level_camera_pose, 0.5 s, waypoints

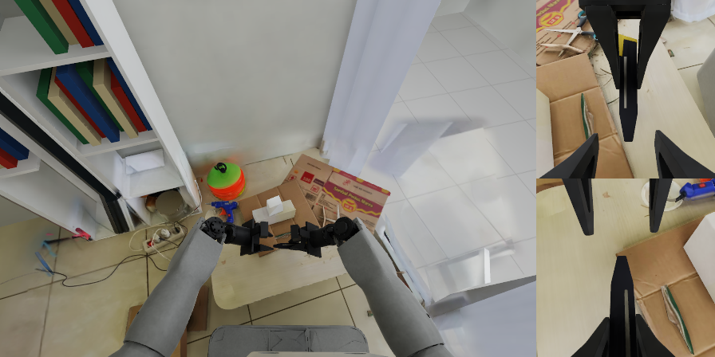R 78 879 258, -71 70 0, 1 1 100, 20. L 2 853 260, 81 59 0, 0 1 -100, 42. Base. Camera 990, 0 86 51, 100 0 0
R520720315429570500501501600020 L500713315581559500500501400042 B500500500

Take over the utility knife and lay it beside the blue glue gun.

R520720314428570500501501600006 L508720314581559499498500400042
